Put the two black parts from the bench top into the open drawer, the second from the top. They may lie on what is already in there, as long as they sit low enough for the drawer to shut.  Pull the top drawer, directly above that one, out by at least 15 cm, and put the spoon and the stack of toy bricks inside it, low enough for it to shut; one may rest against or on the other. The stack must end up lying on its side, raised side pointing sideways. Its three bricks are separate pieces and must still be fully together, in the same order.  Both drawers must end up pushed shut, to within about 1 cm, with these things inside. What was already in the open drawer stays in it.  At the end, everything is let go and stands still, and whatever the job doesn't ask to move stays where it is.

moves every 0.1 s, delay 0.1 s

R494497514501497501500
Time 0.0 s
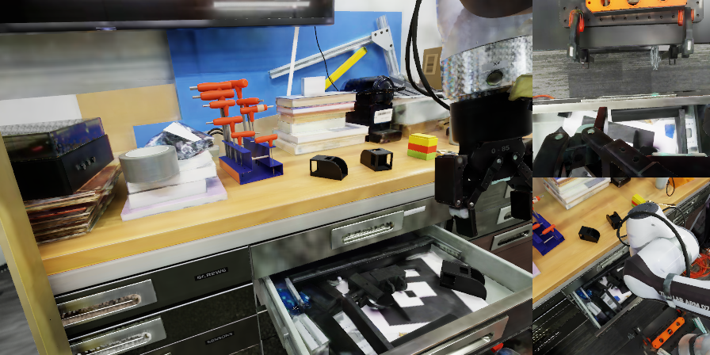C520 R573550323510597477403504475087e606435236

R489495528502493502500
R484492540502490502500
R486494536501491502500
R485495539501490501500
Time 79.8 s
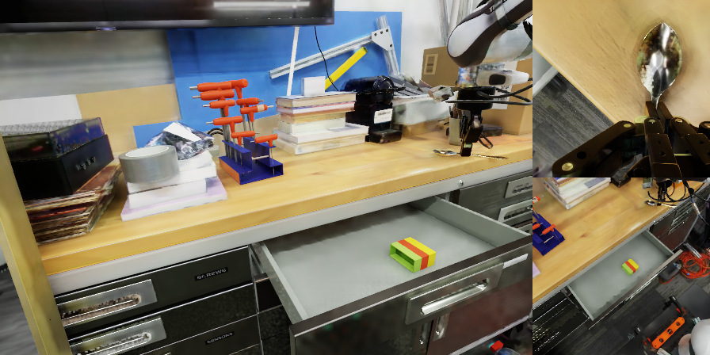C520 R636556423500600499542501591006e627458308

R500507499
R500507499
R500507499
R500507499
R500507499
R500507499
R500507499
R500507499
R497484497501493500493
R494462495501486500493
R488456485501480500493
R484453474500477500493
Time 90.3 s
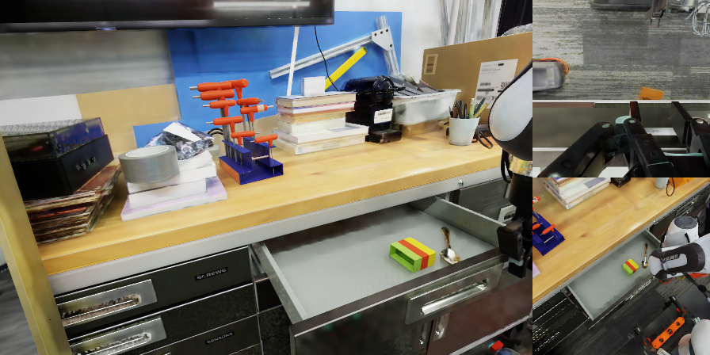C520 R608584343503600495405501469034e595434267

R486501540510499505500
R482500554514499506500
R482500553513499506500
R477498565517499507500
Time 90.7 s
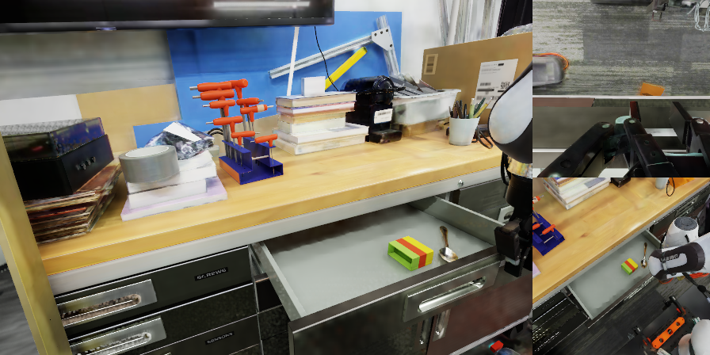C520 R608585344502600497405501468034e596434268

R472496578520499509500
R500500500500500500500
R500500500500500500500
R500498503
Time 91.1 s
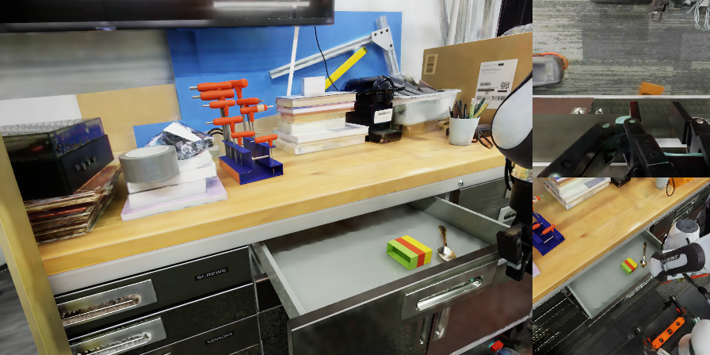C520 R608586343502600498405501469034e597434268

R500498502
hold
hold
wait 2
R497499504
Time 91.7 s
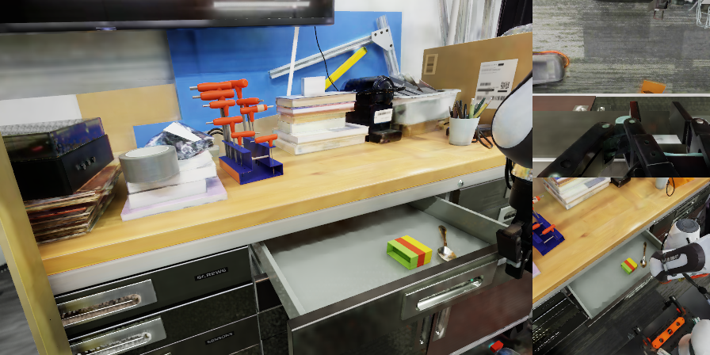C520 R609585344502600499405501469034e596434268

R496499508
R495498512501499501500
R494498515
R493498518
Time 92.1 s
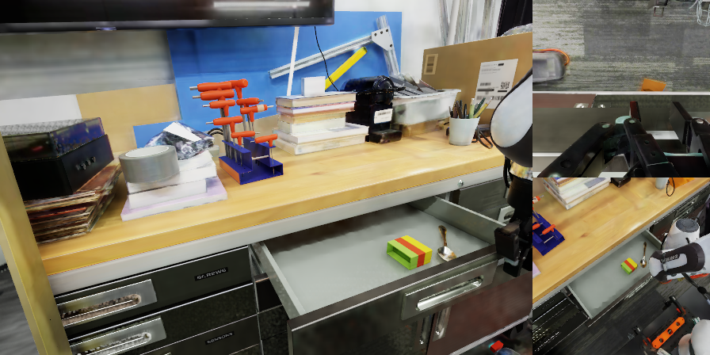C520 R608585345502600500405502469034e596434268

R492499520501499502500
R491498524
R489497528501499503500
R486496537504499504500
R483495546507499505500
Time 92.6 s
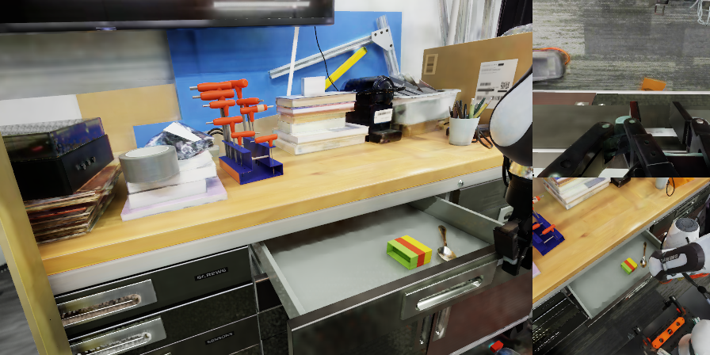C520 R608585345502600500405502468034e596434268

R478494560512499506500
R473494574517499508500
R474494572517499508500
R474492570516499507500
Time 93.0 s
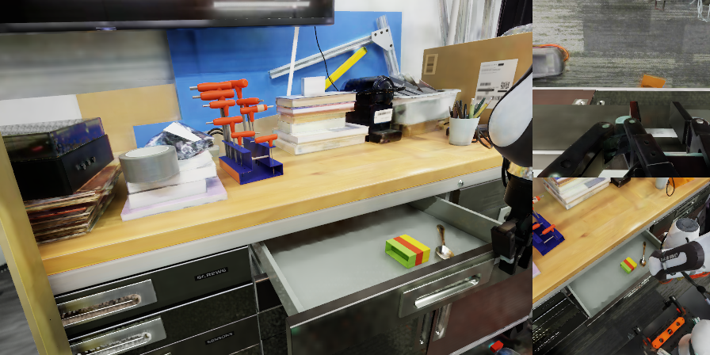C520 R608585347501600501405501468034e597434269

R500500500500500500500
R500500500
R502500495
R502500495
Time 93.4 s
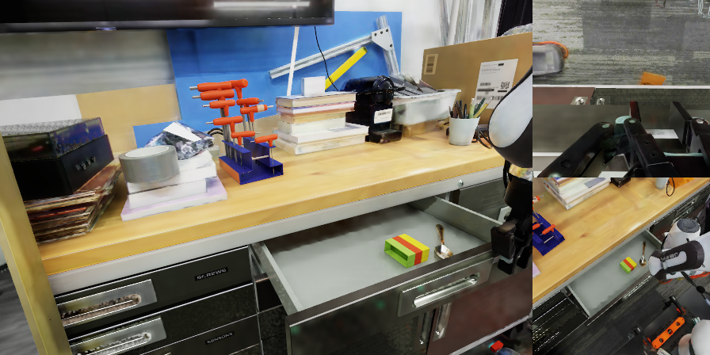C520 R608585347501600502405501468034e598434270

R500499498
R498498502500499500500
R497498505
R496498508
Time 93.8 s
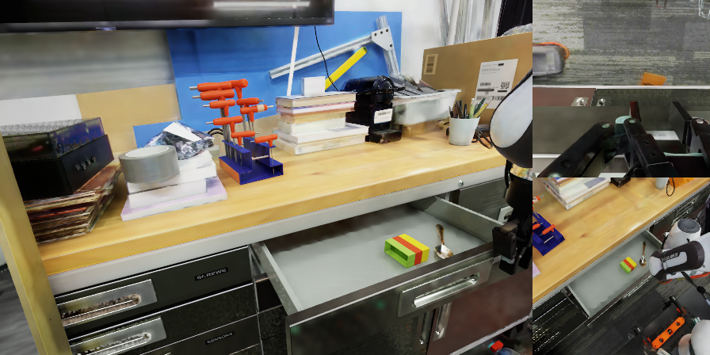C520 R608585347501600502405501468034e597434269

R496498510
R495498512
R494497515
R493497518500500501500
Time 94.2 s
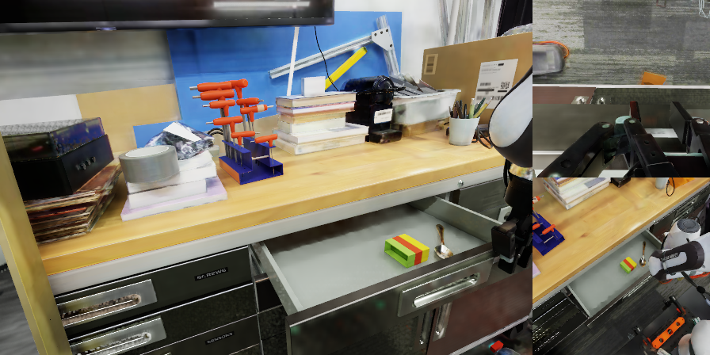C520 R608585347501600503405502468034e597434269

R492496521
R491496524
R490495526
R489495529
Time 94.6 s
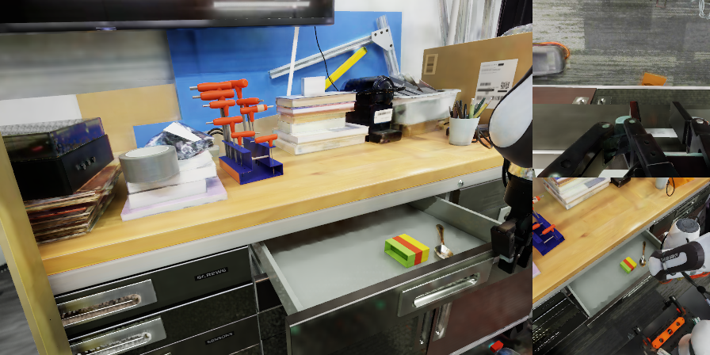C520 R608585347501600502405502468034e597434269

R489495529
R488494532502499503500
R487494535502499503500
R487494535502499503500
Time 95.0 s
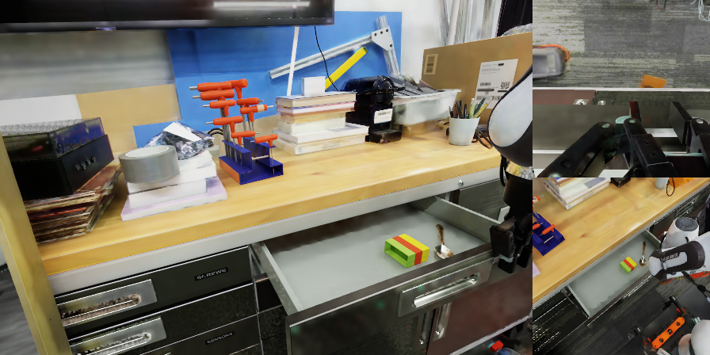C520 R608585347502600501405502468034e598434270

R487494535503499503500
R487494535503499503500
R487494535503499503500
R487494535503499503500
R488494535503499503500
R488494535503499503500
R488494535503499503500
R488494535503499503500
R491493521502499502500
R494493507501499502500
R497492492500499501500
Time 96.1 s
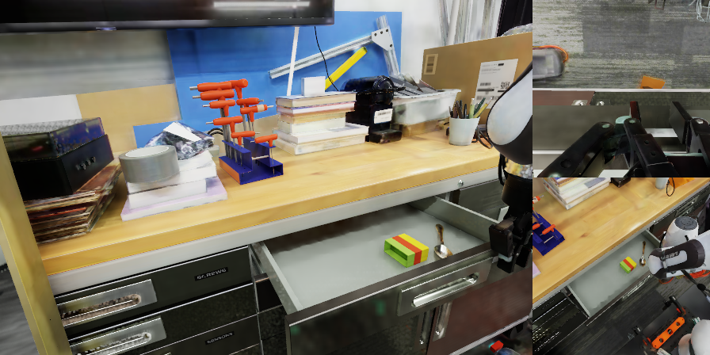C520 R608585347501600500405501468034e598434269

R500492479499499500500
R490493469
R479494463497499499500
R480495470497499499500
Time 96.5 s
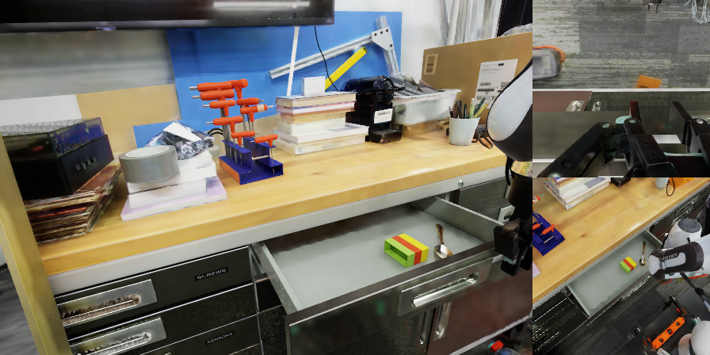C520 R606584343499600500405500469034e595434265

R473495476498499499500
R467496479
R468498482
R464499481
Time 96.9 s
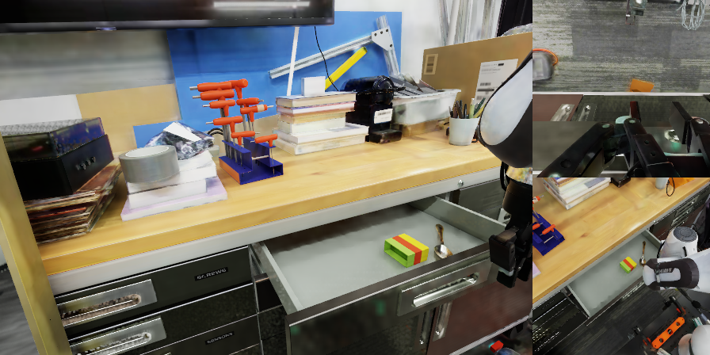C520 R598583337500600500405500467034e590434258

R465499482
R466499483
R476499487
R480499488
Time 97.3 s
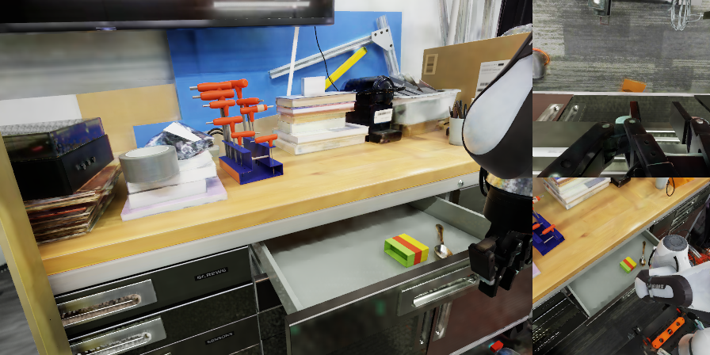C520 R588583333500600500406500467034e587434253

R482499489497501499500
R482500489497501499500
R482500489
R484499490
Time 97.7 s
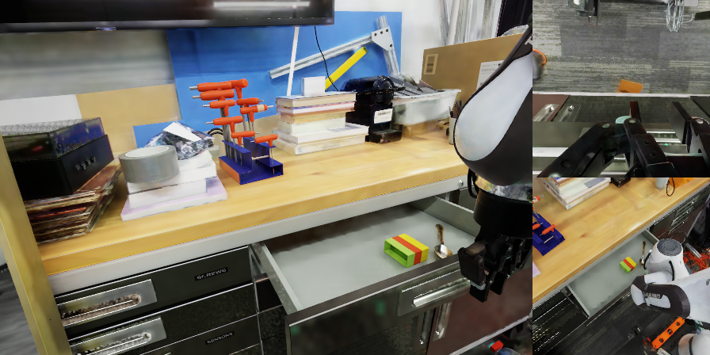C520 R583583331500600500406500467034e586434251

R486499491
R487499491
R488500491
R488500491
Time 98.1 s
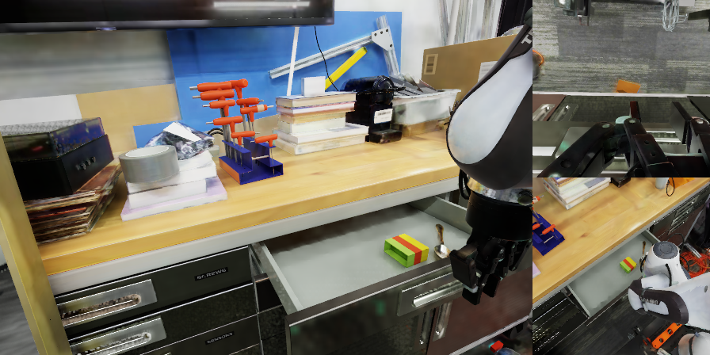C520 R579583330500600500406500467034e586435249

R491500492
R493500493
R495500494
R496500494
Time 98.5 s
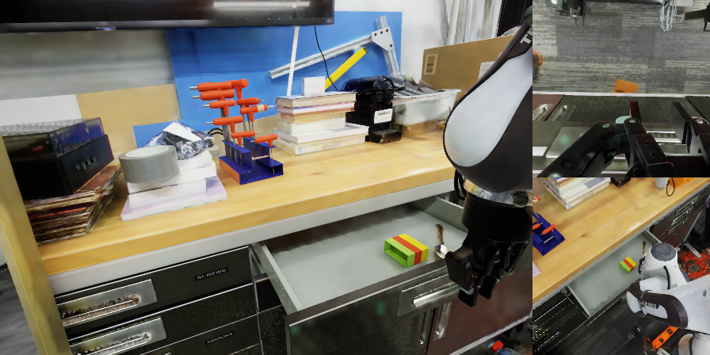C520 R578583330500600500406500467034e585435248

R496500494
R496500494
R496500494
R496500494
R496500496
R497500498
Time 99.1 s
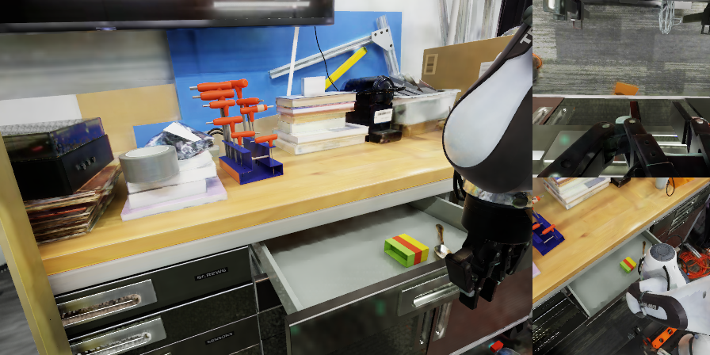C520 R577583328501600498406500467034e585435248

hold
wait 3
R497500506501500501500
R496500511
R494500516502500501500
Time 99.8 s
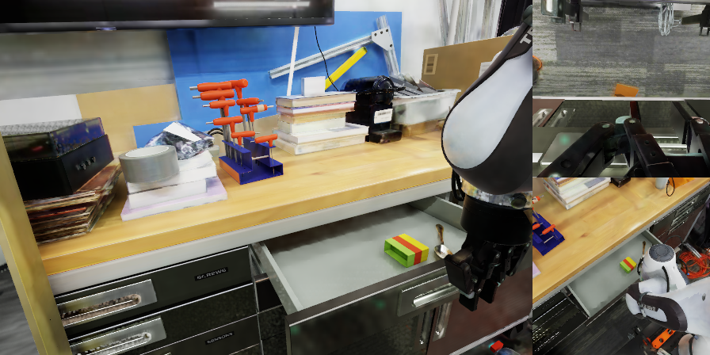C520 R577583328501600498405500468034e585435248

R493500520503500502500
R494502522503500502500
R494504523503500502500
R494505524503500502500
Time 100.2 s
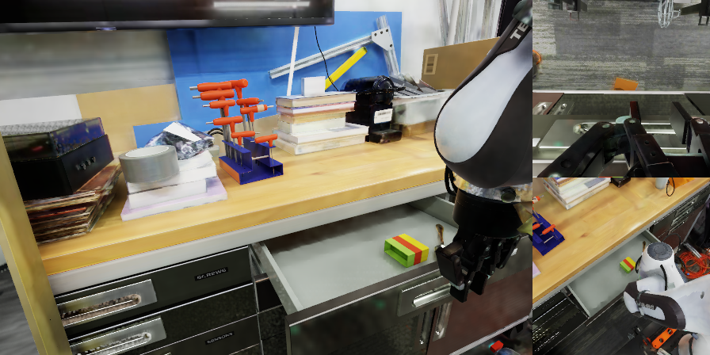C520 R575582331500600501405500468034e585435249

R494505524503500501500
R494505524503500501500
R494505524503499502500
R494505525504499502500
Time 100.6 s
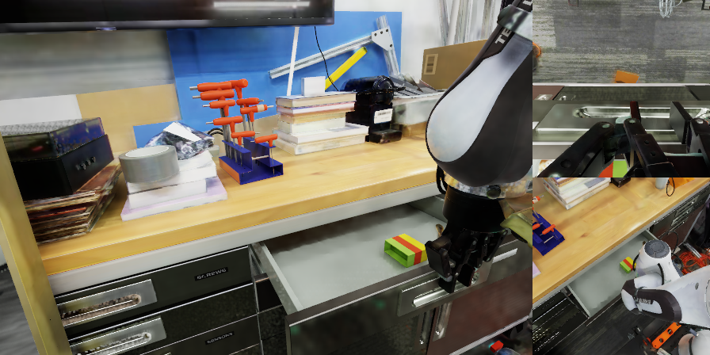C520 R574582335500600503405501468034e585435253

R492503530505499502500
R490501535506499503500
R487499539507499503500
R487497539508499504500
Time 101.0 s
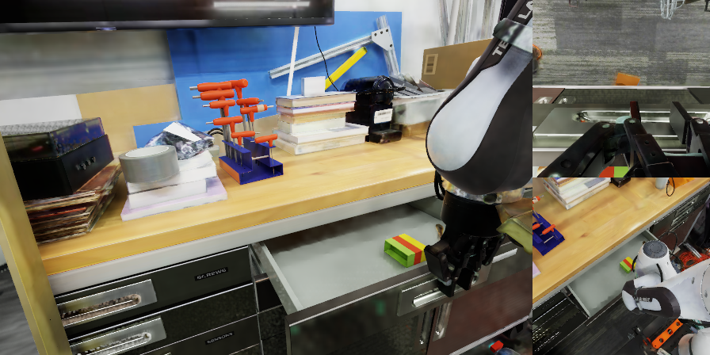C520 R574584336501600501405501468034e586434257

R485495543509499504500
R484493545509499505500
R483492548510499505500
R482490550510499506500
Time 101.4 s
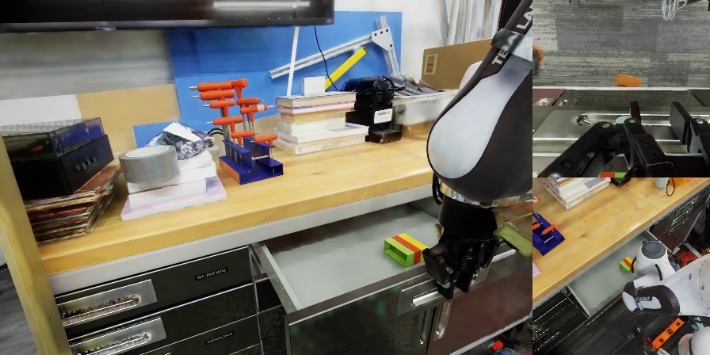C520 R574586336501600501405502468034e587434260

R481490552511499506500
R480489555511499506500
R480488555512499506500
R480487554512499507500
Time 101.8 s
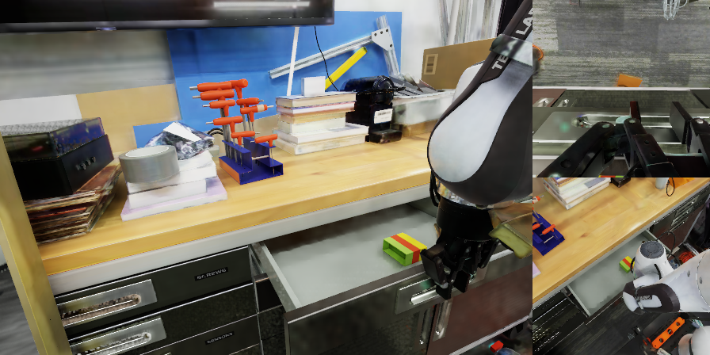C520 R574586337502600501405502468034e588434262

R481487552511499507500
R481486551511499507500
R482486549511499506500
R482486548511499506500
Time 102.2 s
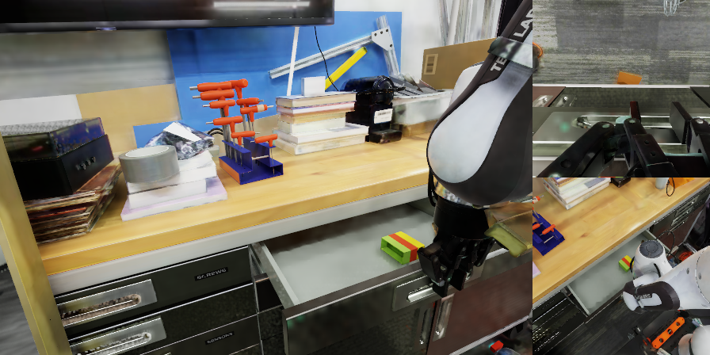C520 R574587338501600502405502468034e588434264

R483486547510499506500
R483486546510499506500
R483486544510499505500
R484486543510499505500
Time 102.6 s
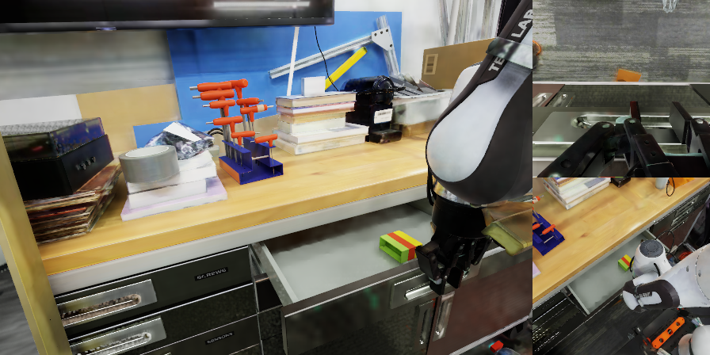C520 R573587340501600503405501468034e589434265

R484486542509499505500
R485486542509499505500
R485486542509499505500
R485486541509499505500
R485487541509499505500
R485487541509499505500
R485487540509499505500
R486487540509499505500
R486487540509499505500
R486487540509499505500
R484486544510499506500
R483486549510499507500
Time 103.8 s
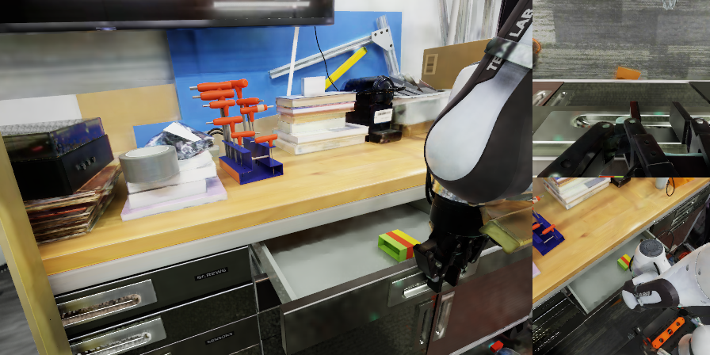C520 R573586341500600504405501468034e589434265

R481485553511499508500
R480484557512499508500
R478484561513499509500
R478483563513500510500
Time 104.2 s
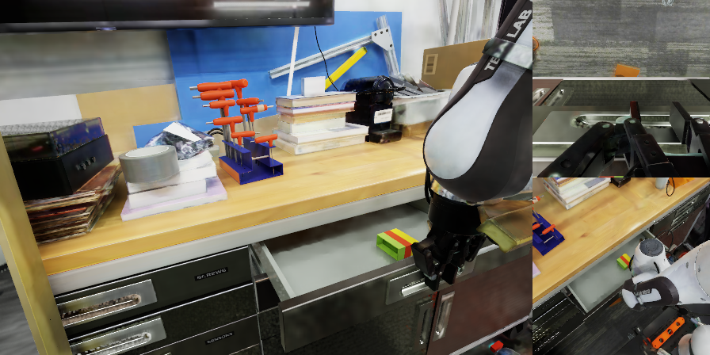C520 R572586342499600505405500468034e590435267

R477482565513500510500
R477481564513500510500
R482485557511499509500
R487491546508499508500
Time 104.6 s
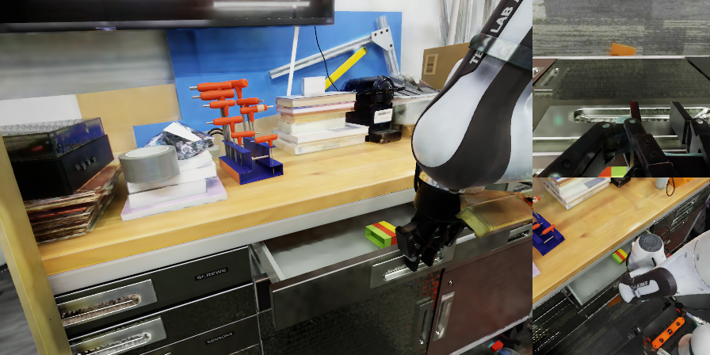C520 R567583353493599513405497469034e592435271

R492496537506499507500
R494499532505499506500
R495500531506498506500
R495499532507498506500
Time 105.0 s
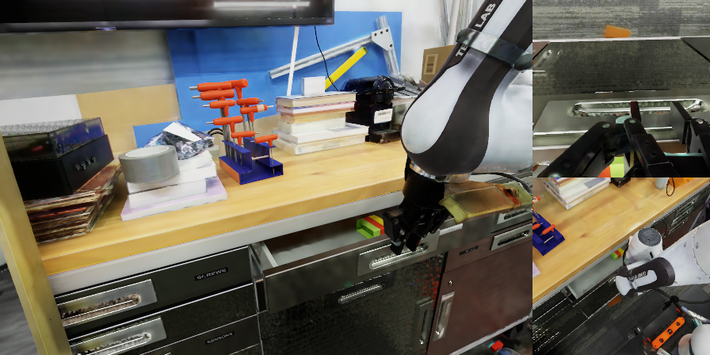C520 R564581360489598517405494470034e594436274

R494499534507498507500
R494499535507499507500
R493498536508500507500
R493498536508500507500
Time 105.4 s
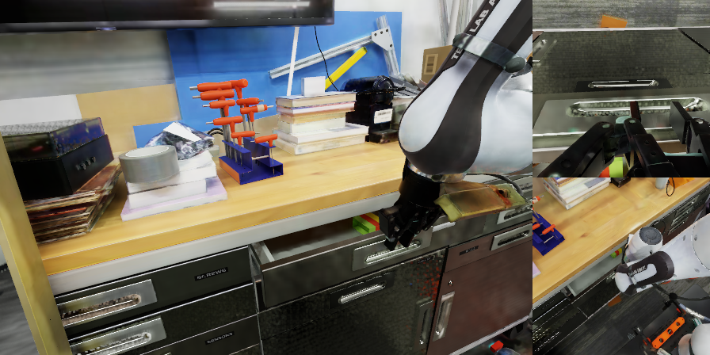C520 R563581364485597520405492469034e597436278

R493498536508500507500
R494499535508500507500
R495500535508500507500
R495500535509500507500
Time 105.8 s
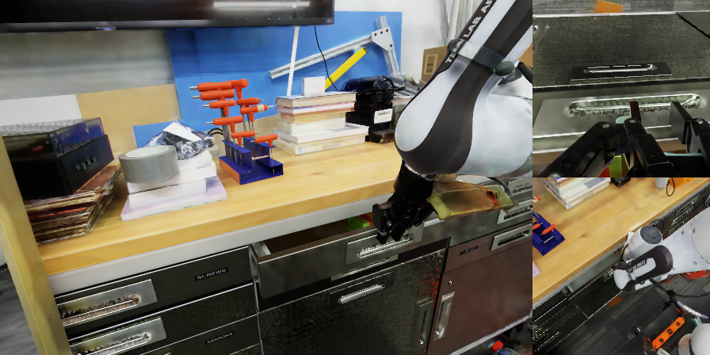C520 R561581369481595524405489469034e600438283

R495500535509500507500
R495500535509500507500
R495500535508500507500
R495499535508500507500
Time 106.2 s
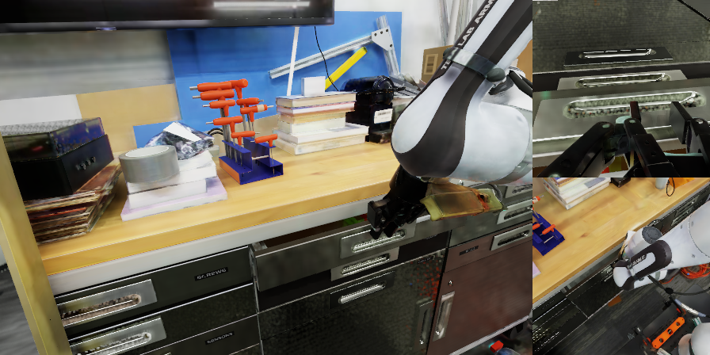C520 R559581374477593529406487469034e603440288

R495499535508500507500
R495499535508500506500
R495499535508500505500
R495499534508500504500
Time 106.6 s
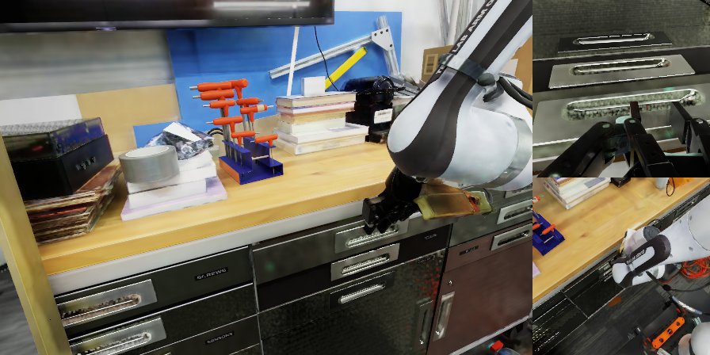C520 R557581379474591533406484469034e606442293

R496499534507500503500
R496500534506500503500
R498500529506500502500
R500500500500500500500
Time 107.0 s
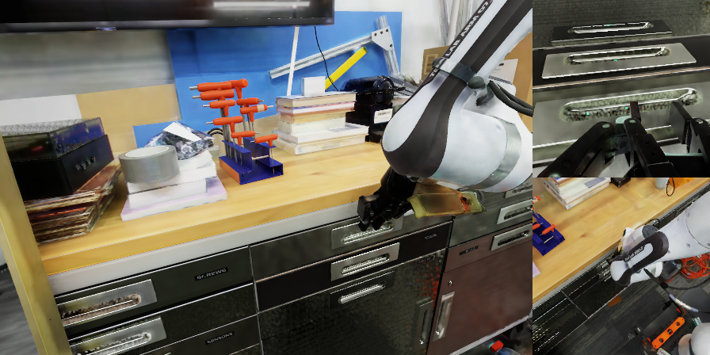C520 R556581382472589535407482469034e607444296

R500500500
hold
R502500501
R504500501
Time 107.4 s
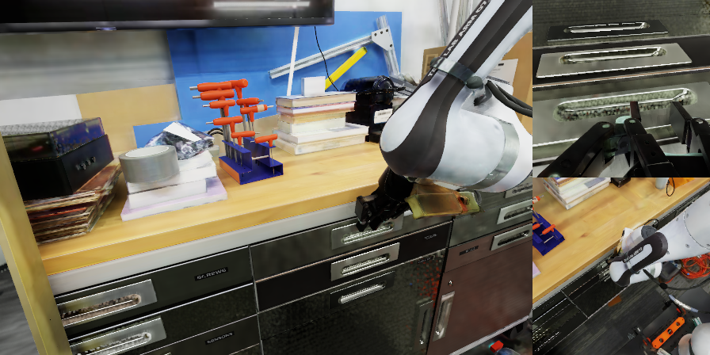C520 R554581381471589534407482468034e607444296

R504500502
R505500502
R510499487495501498540
R514498473490501496540
R519497464487501495540
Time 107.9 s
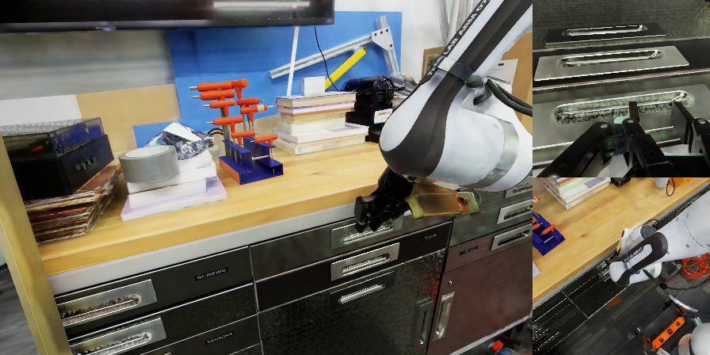C520 R554581379471590532407481469041e606443294

R521496470490501494540
R526484465488501493531
R522485473491502494522
R526475466488500492512
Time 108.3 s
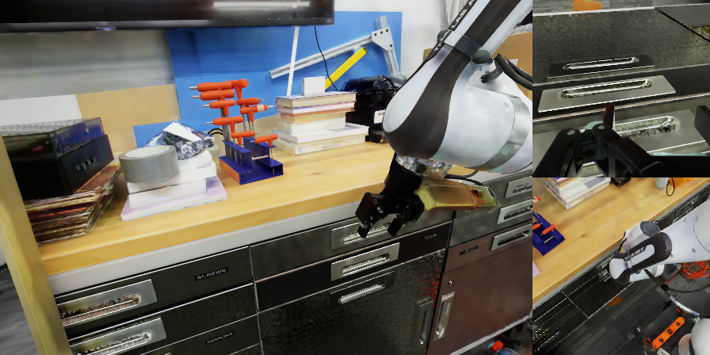C520 R556580370473594519406479472080e602439285

R524480474491499492500
R521484485496499492500
R517489498500499494500
R513495502501499496500
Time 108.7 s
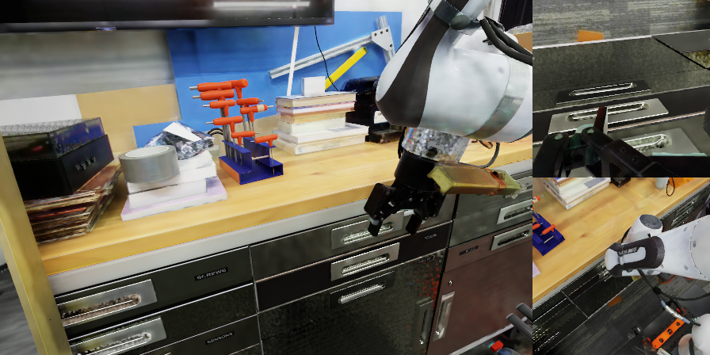C520 R559575361478597509405481474087e590435271

R512498504
R511500504
R509500505
R508500505
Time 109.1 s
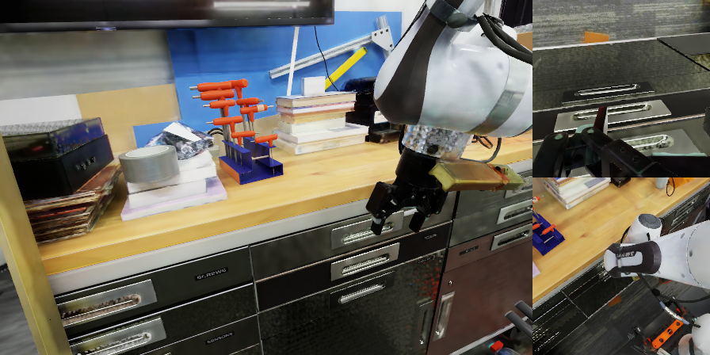C520 R560574361480598509405483474087e587435268

R508500505
R507499504
R507499504
R507499505
R507499505
R507499505
R507499505
R507499505
R507499505
R507499505
R505499504
